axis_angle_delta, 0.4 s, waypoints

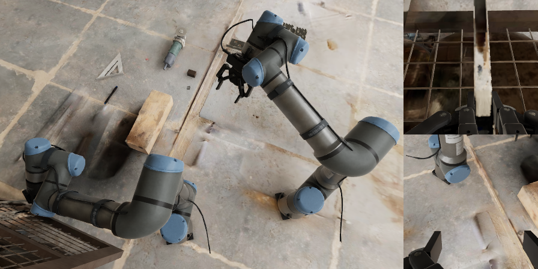R 439 -1 488, -41 52 -75, 79 61 0, 88. L 164 812 310, -61 38 -70, -53 -85 0, 20. Camera -8 183 1269, 36 -7 -93, -19 -98 0

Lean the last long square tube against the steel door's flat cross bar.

right position: 0.0 0.0 0.0; rotation: -0.56 -0.57 0.60 0.1
left position: -0.9 0.6 -1.6; rotation: -0.94 0.34 -0.03 0.2; gripper: 0.0
